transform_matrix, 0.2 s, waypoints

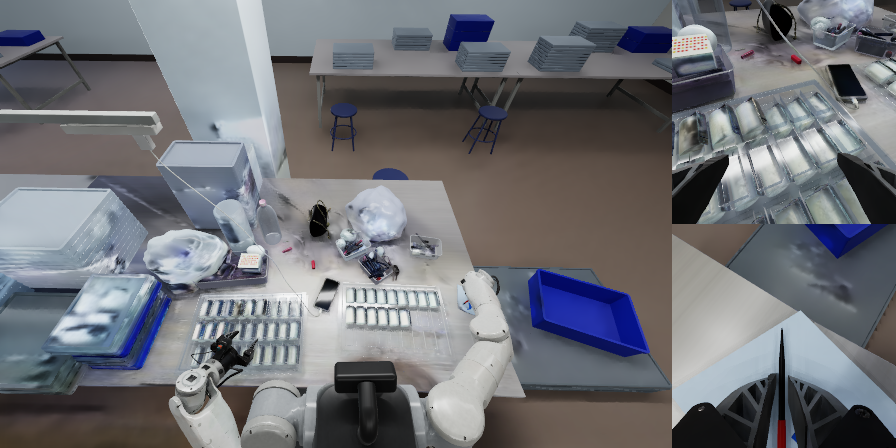R 502 -589 19, 23 -36 -91, -84 -54 0, 9. L 259 394 174, 76 -32 -56, -37 -93 2, 80. Camera -46 59 1202, 64 0 -76, 1 -100 0
right matrix: 0.485 -0.844 0.228 0.502 -0.766 -0.536 -0.356 -0.589 0.423 -0.002 -0.906 0.019; gripper: 0.009
left matrix: 0.525 -0.375 0.764 0.259 -0.194 -0.927 -0.321 0.394 0.829 0.020 -0.559 0.174; gripper: 0.080

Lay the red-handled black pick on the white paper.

right matrix: 0.484 -0.845 0.228 0.502 -0.766 -0.535 -0.357 -0.589 0.423 -0.002 -0.906 0.019; gripper: 0.022
